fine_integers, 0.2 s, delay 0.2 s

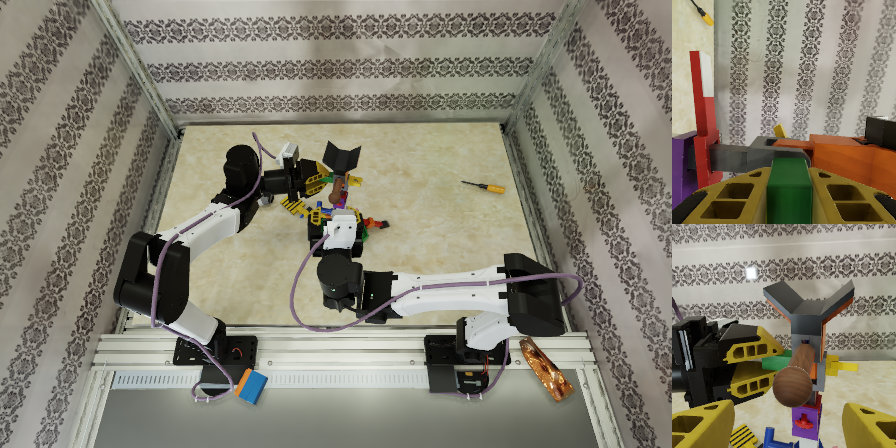R 211 7 318, 100 5 -2, 4 -99 -9, 56. L 328 35 284, 16 -99 -4, 10 -3 99, 19. Camera -173 -11 966, 49 2 -87, 0 -100 -2
21112,710,31827,-21729,468,-21342,5559,32833,3487,28378,16011,2025,515,1877

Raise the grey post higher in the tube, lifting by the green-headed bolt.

21112,709,31828,-21725,463,-21320,5564,32687,3525,30327,15907,1736,787,0
